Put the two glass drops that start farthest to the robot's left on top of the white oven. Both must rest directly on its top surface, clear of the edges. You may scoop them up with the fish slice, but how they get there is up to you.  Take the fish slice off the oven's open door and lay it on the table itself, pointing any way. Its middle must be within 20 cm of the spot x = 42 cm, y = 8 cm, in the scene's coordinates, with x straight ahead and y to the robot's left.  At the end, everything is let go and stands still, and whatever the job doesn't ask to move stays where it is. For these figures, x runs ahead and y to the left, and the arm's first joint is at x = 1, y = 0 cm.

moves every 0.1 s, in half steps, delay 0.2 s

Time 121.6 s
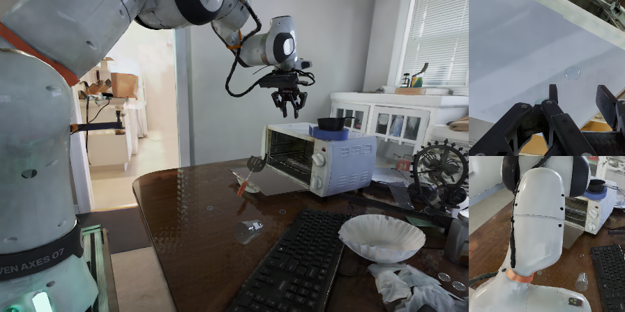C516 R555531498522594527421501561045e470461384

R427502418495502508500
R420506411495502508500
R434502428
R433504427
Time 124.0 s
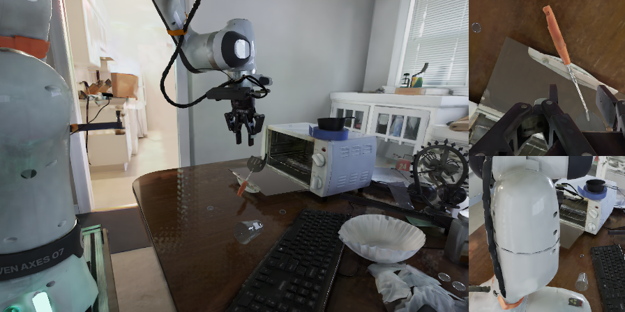C516 R508549446507600506421502561045e443431355

R448526448503506505500
R441532440502506506500
R452524454504506502500
R452528454504506502500
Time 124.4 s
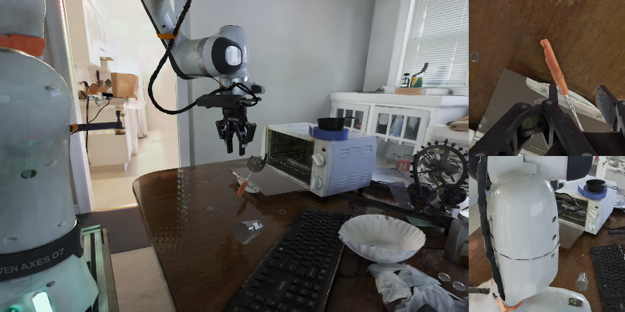C516 R501555438504600502421502561045e441429352

R452534454504506502500
R447546450502506503500
R459536462504506502500
R462542465506506501500
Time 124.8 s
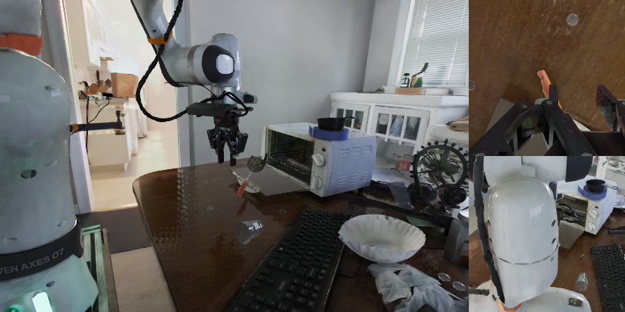C516 R494561430502600499421502561045e439429350

R464546469507506500500
R464550469507506500500
R470540479507506500500
R476540484507506500500
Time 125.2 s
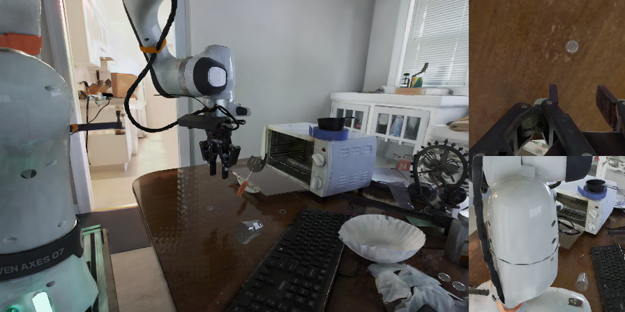C516 R489569424500600498421502561045e439429350

R483536492506506498500
R486536497506506498500
R487532499506506498500
R491528501506506498500
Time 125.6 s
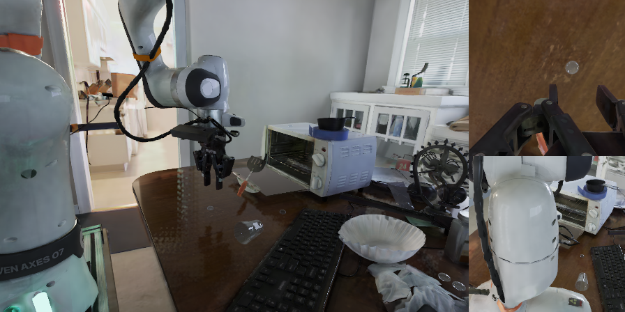C516 R485575420500600498421501561045e439429351

R497518502506506498500
R498514504506504498500
R498514504506504498500
R498516504503504498500
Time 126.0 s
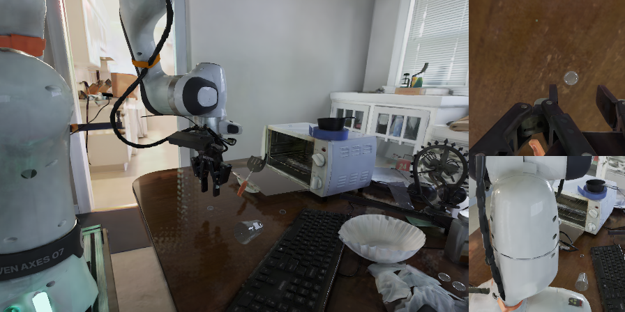C516 R484579419499600498421501562045e441430353

R497518502503504498500
R499514503505504497500
R500510504505504497500
R503504505505504497500
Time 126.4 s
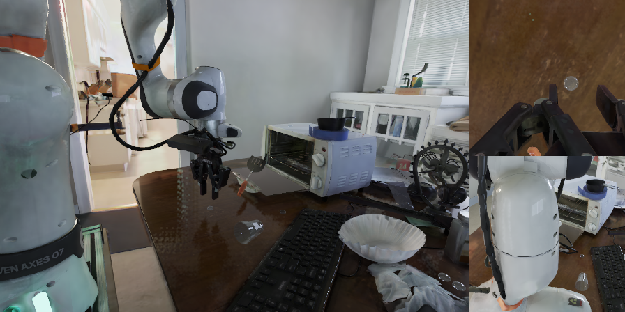C516 R483581418499600498421501562045e442430354

R503500505505504497500
R504500507505504497500
R504500507505504497500
R502500503
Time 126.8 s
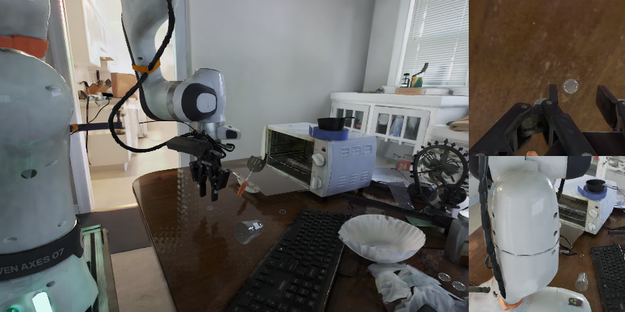C516 R482582418499600498421500562045e442430355

hold
hold
hold
hold
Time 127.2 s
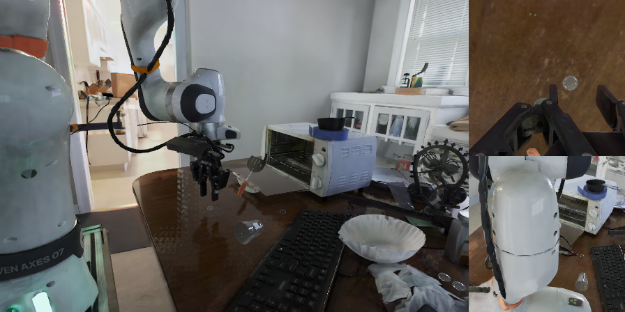C516 R483583419500600500422500563045e442430355

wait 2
R502512499
R502524499
R502534499
R500536500
R501534502
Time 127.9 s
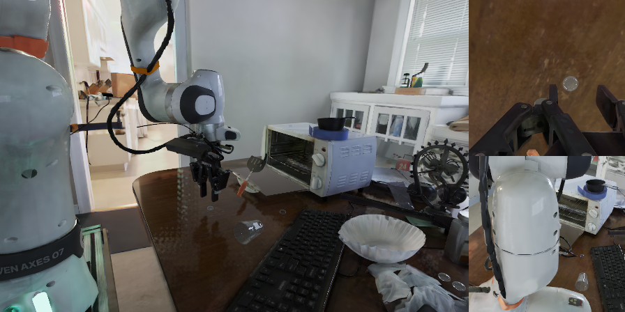C516 R483584419500600500423500563045e443431355

R502530503
R504526502
R505520504
R505520504
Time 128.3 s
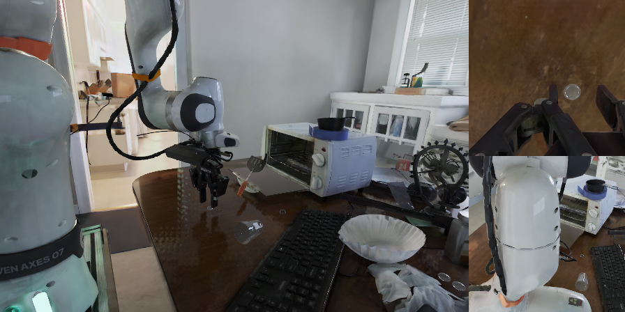C516 R482588418500600500423500563045e446432358

R506520506
R506516506
R506512506
R507506507
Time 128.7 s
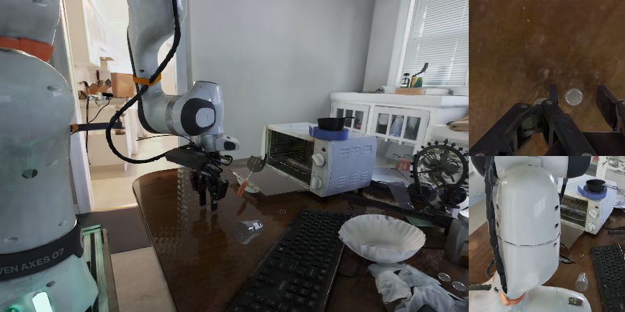C516 R482590418500600500423500563045e447433360

R507504507
R505502508
R503502505
hold
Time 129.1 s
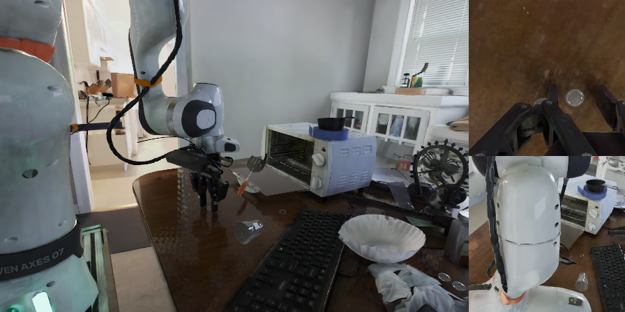C516 R483591418500600500423500563045e448434361

hold
hold
hold
hold
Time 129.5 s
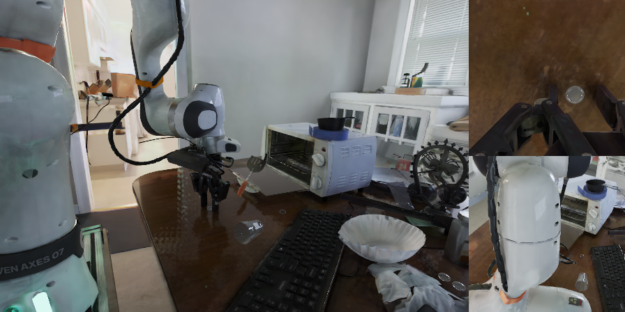C516 R483591419500600500422500563045e448434361

R499498498500500500460
R499498498500500500460
R499498498500500500460
R499498498500500500469
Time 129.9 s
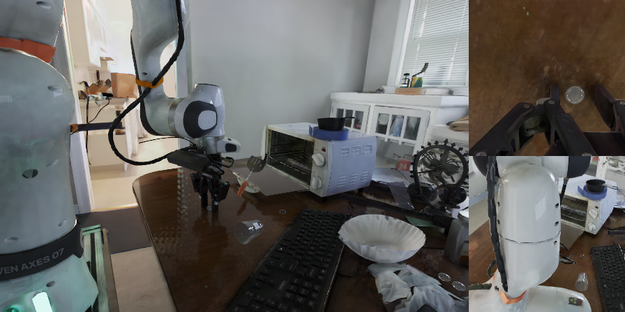C516 R483591419500600500422500563036e448434361

R500500496498500501479
R500500496498500501483
R500500496498500501483
R500500496498500501483
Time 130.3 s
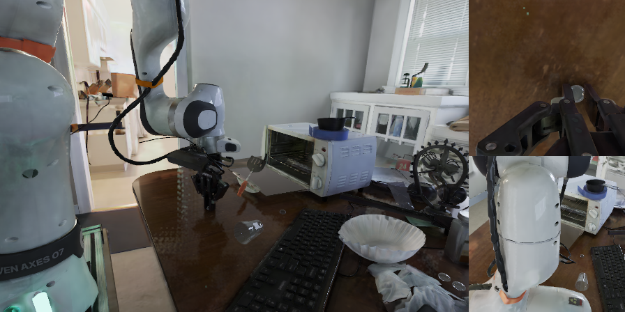C516 R483591419500600500422500563018e448434361

R500500496
hold
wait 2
R498476497
R499450498
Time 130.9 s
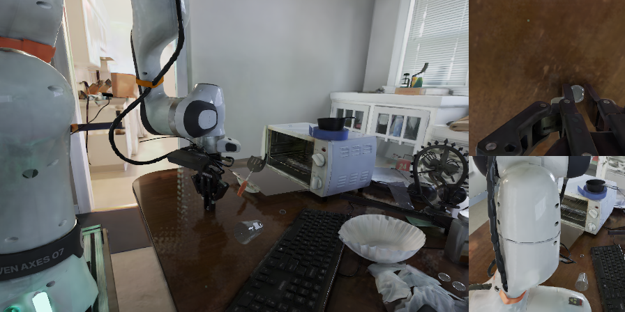C516 R483591419500600500422500563018e448434361

R500416500
R500386504
R500402507
R495430508506498498490
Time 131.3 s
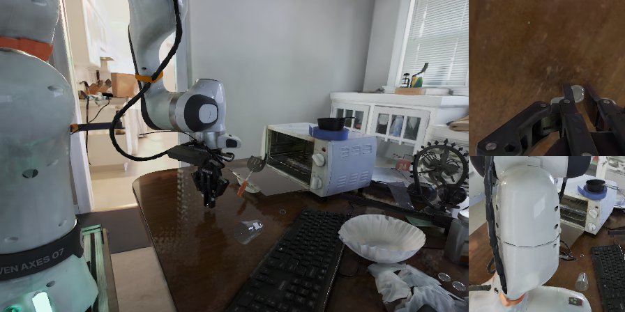C516 R483587418499600497423501564018e446432358

R493462504506498498490
R489486502
R488496500
R489496502
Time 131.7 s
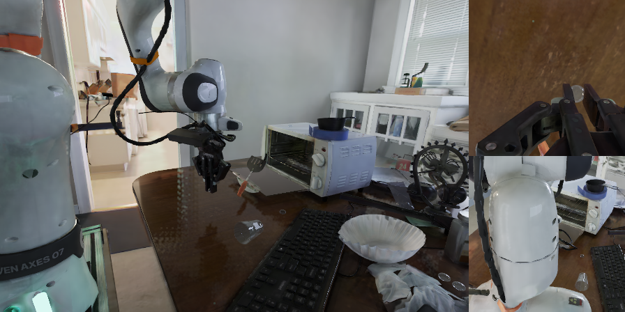C516 R484577419501600498423502564018e439429351

R495494503
R499494503
R502494503
R504498502
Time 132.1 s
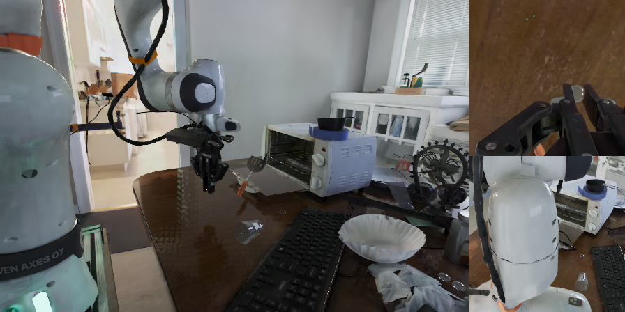C516 R482577418499600498423501564018e439429350

hold
hold
hold
hold
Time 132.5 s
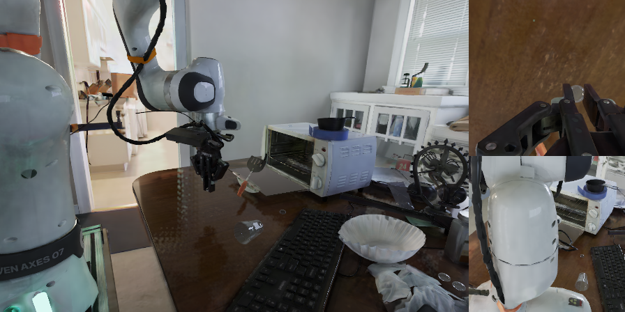C516 R483576419500600500423500563018e438428350

hold
R516470514
R531440527
R556408548502500499490
R573386560503500498490
R587384571505502497490
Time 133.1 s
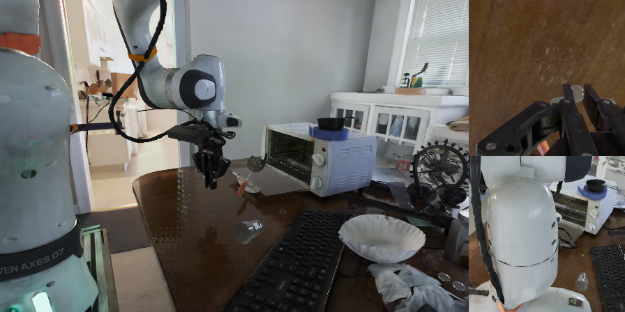C516 R485573421501600501423500563018e437428349

R596390574504502495490
R600400576504502495490
R603408577504502495490
R607416579502502496490
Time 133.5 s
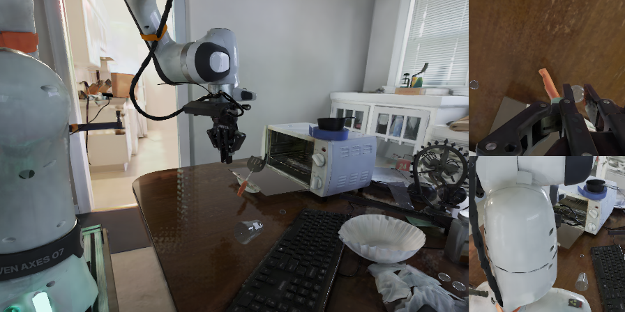C516 R497556431505600506423500564018e436427346

R612422583502502496490
R606440578
R600456572499502498490
R593468565498502497490
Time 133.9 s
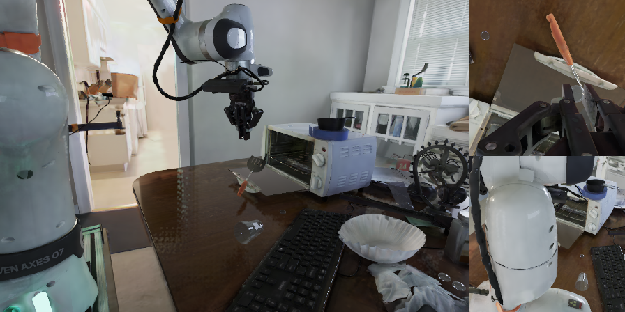C516 R510540442509599512424499565018e438428348

R572486547
R572490547
R576490549494500499490
R586484557496500498490
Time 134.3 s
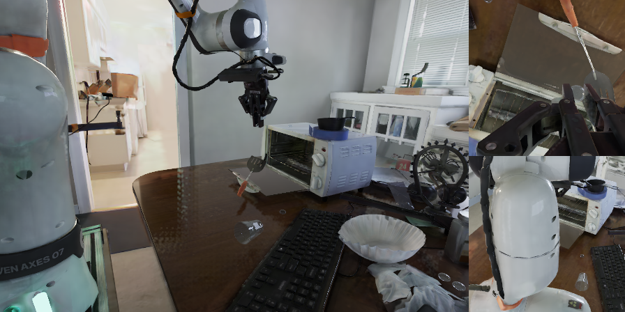C516 R521533451511598516425498566018e443430353

R574492546
R578498548493500497490
R581504550492500498490
R588504558493502497490
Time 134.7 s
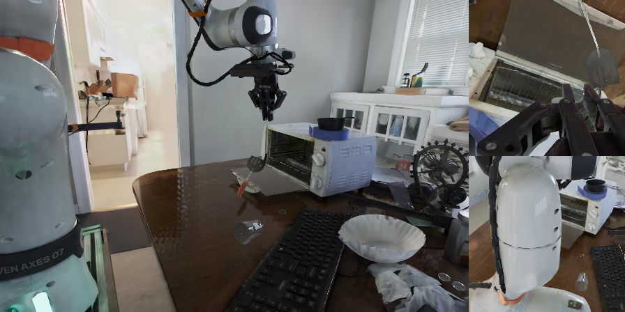C516 R529529458512598518425498566018e449433357

R576508546492502498490
R581514550492502498490
R583518554492500498490
R593518562493500497490
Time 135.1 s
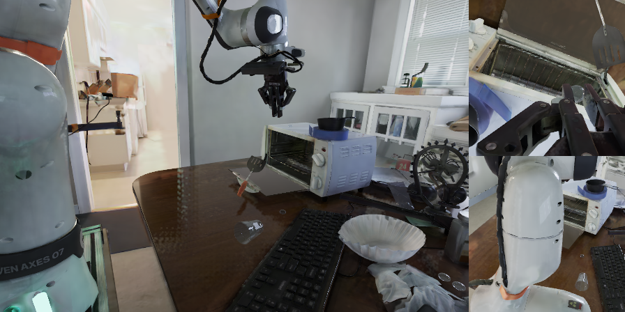C516 R538527465514597519425498566018e455437363

R579520550493500497490
R580524551493500497490
R583526554493502497490
R579526550493502497490
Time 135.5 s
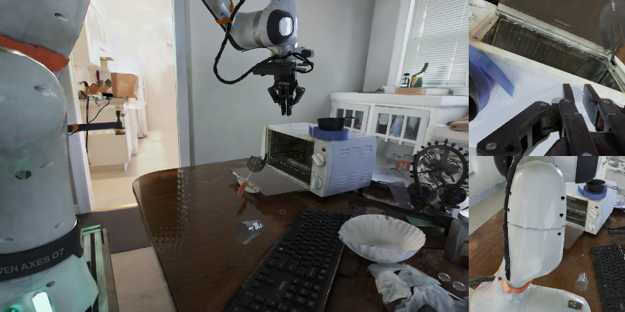C516 R547526473514597520425497566018e461443369

R580530551492502495490
R577534551492500495490
R559532538492500495490
R552542534491500496490
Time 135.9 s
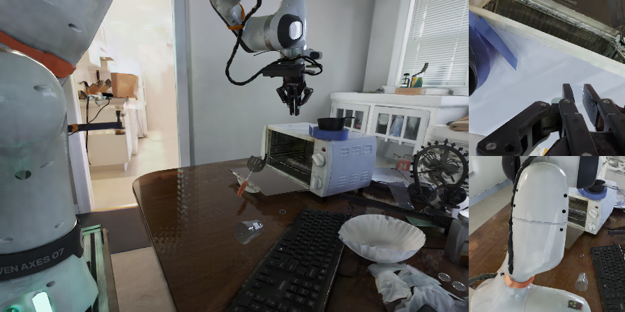C516 R556527480515596522426497567018e467450375

R545548526491500496490
R536546520489500497490
R527550513489500497490
R520550506489500497490
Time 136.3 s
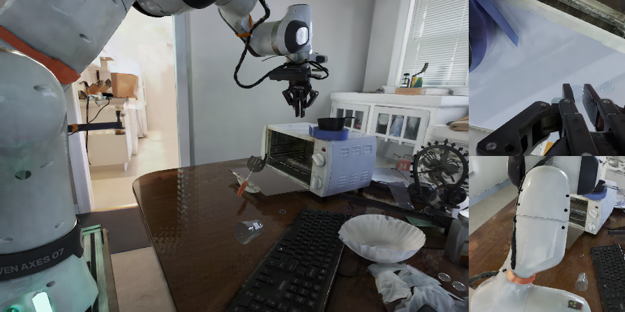C516 R562529484515596523426496567018e472458379

R515548502491500496490
R512542500491500496490
R511540498491500496490
R512540500492500495490
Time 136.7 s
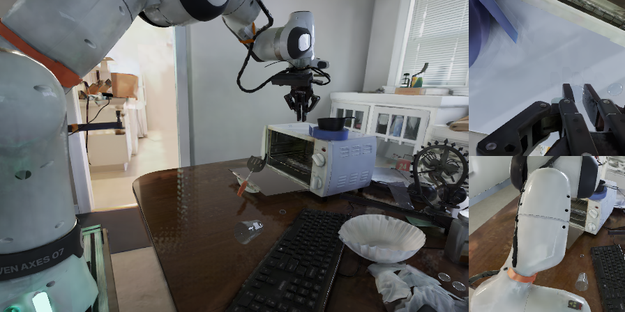C516 R563533486515596522426496567018e474462381

R512542500492500495490
R512544500492500495490
R512540500491500494527
R512534500491500494527
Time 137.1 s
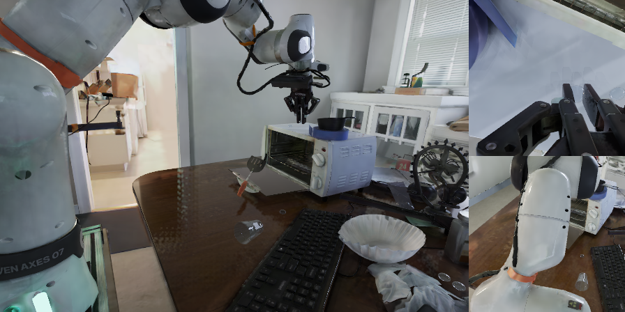C516 R563535486514597522426496567018e474462382

R511530498491500494527
R511526498492500495518
R509526499492500495509
R509526499492500495500
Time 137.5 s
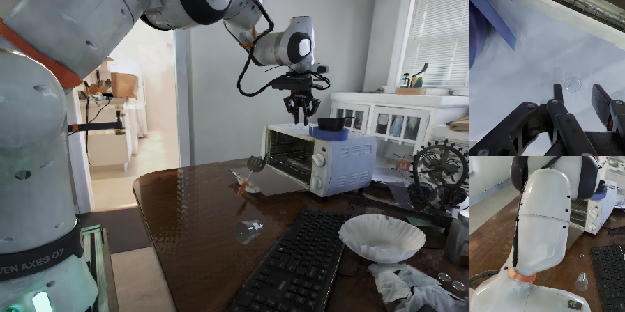C516 R564536486514597522426496567040e475463382

R508524502494500494500
R507516503495500496500
R503508505
R502500503
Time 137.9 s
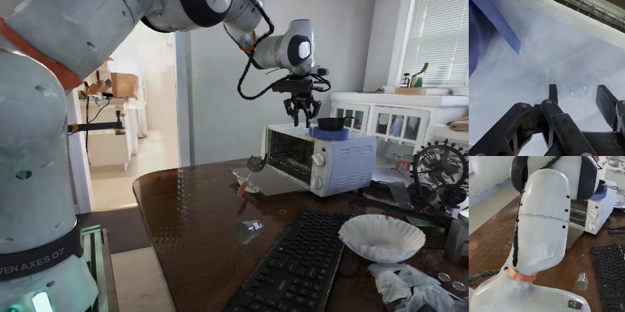C516 R564539485516597519425499566045e475464383

R501496502
R502496499
hold
hold
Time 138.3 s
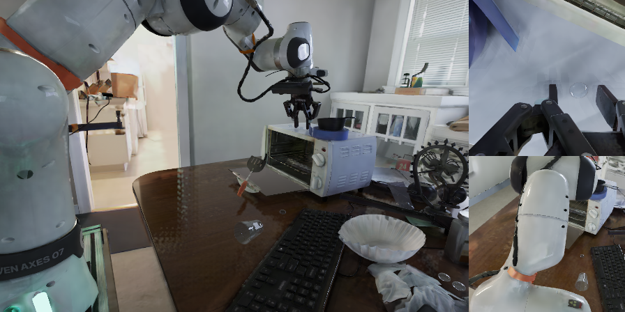C516 R565540486517597519425500566045e475465384

R498502497
R496502498
R496502498
R496500498
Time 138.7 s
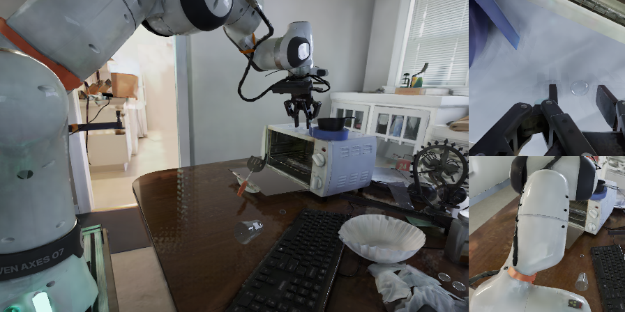C516 R565540486517597519425500567045e475465384

R496500498
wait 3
R489464490
R480430484
R454428465498494501511
R432438448495488503511
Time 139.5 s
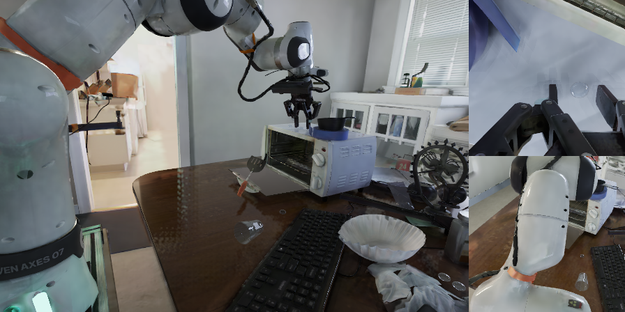C516 R565539486517597518426500567045e474464383

R412462432492484505508
R421484439492484505500
R417498432492482505500
R414506427492482505500
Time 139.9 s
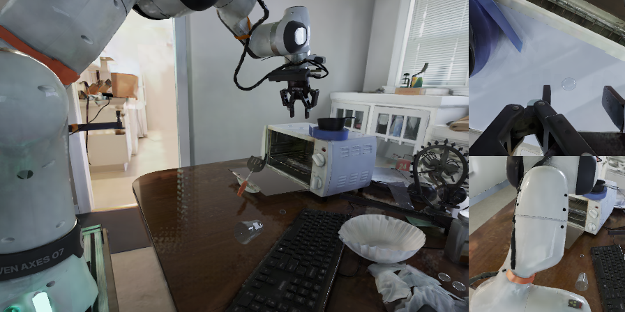C516 R559530482516597517424501565056e471457380

R406508422493480504500
R421506434495484503500
R420510432497482502500
R419516431499482503500
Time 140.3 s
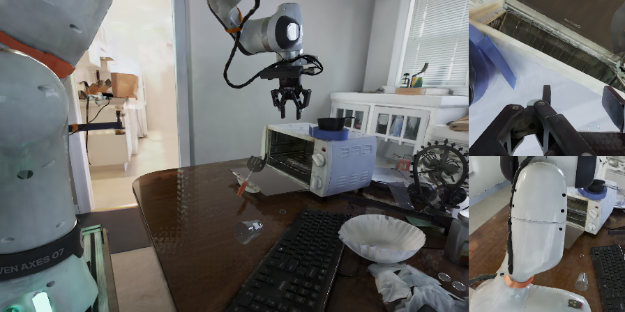C516 R549531474512599513420502560056e465449375

R414524427499480503500
R427520437501484502500
R427526437499484503500
R426534438499482503500
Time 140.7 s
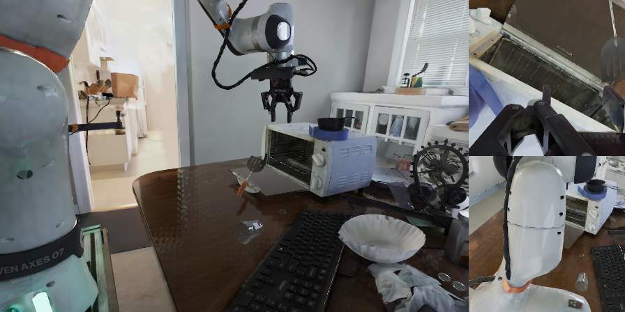C516 R540533467509599510416502554056e460442369

R422542436498480504500
R435536446499482503500
R438540447501482502500
R439546448501482502500
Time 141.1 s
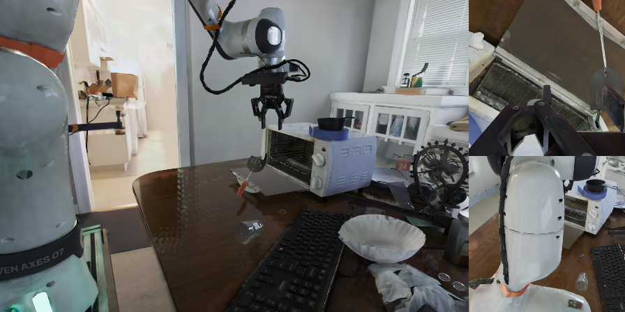C516 R531539459506600506412503548056e456438365

R434554444499480503500
R445544454501484502500
R447548453501484502500
R448550455501484502500
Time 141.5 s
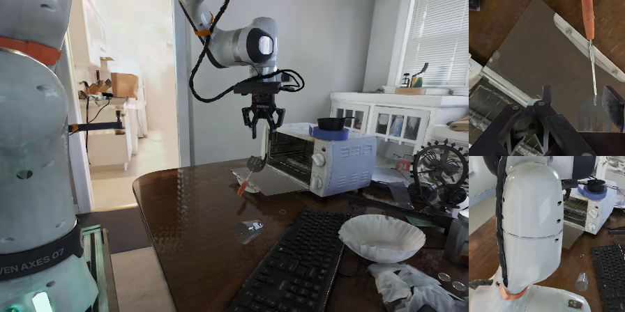C516 R523547453504600503409502542056e453436363

R447552453501484502500
R457540461503486501500
R462534465503488501500
R468526468503488501500
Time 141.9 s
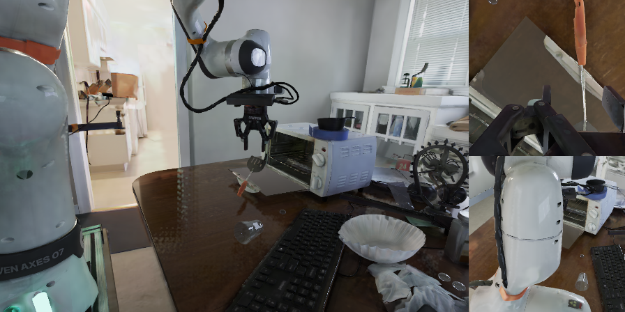C516 R516555448501600500407501536056e452436362

R470522471504488500500
R474518474504490500500
R476514477504492500500
R483506480505492497500
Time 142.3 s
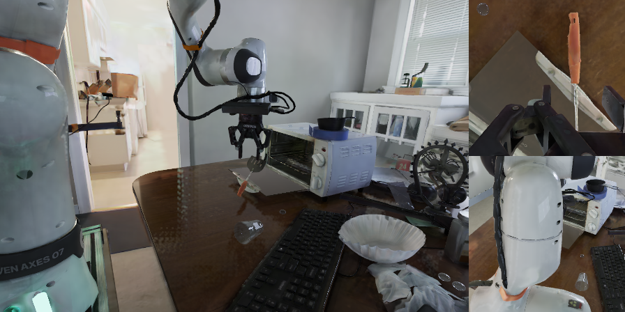C516 R512561445500600499405500532056e452435362

R485504484505494497500
R485502484505494497500
R485504484503492498500
R484506482503492498500
